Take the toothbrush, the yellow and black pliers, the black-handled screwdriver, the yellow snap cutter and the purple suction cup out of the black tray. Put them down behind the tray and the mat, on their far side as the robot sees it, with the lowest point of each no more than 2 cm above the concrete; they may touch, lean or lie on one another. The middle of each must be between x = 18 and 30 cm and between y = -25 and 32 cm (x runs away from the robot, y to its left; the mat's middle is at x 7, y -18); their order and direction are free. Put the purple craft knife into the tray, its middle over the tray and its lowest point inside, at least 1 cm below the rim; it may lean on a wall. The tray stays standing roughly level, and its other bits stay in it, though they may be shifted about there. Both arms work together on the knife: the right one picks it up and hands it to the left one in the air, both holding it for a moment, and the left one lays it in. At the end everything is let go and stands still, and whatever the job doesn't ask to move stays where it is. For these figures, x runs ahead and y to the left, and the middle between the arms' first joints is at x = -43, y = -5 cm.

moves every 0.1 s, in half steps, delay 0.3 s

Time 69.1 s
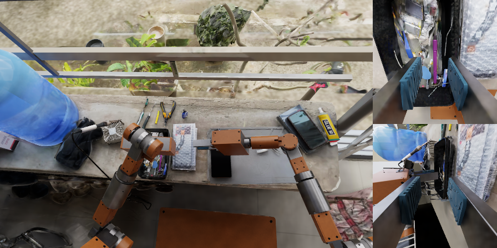C569 R492688299405531507531595498031e587664220 L456700297500600507600501493029e428666230

hold
hold
hold
hold
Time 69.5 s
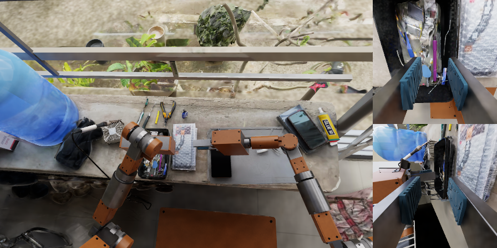C569 R492688299405531507531595498031e587664220 L456698297500600507600501493029e428665231

hold
hold
hold
hold
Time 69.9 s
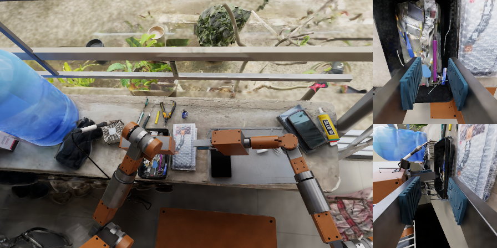C569 R492688299405531507531595498031e587664220 L456698297500600507600501493029e428665231

hold
hold
hold
hold
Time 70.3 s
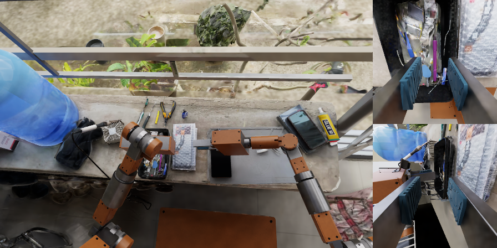C569 R492688299405531507531595498031e587664220 L456698297500600507600501493029e428665231

done
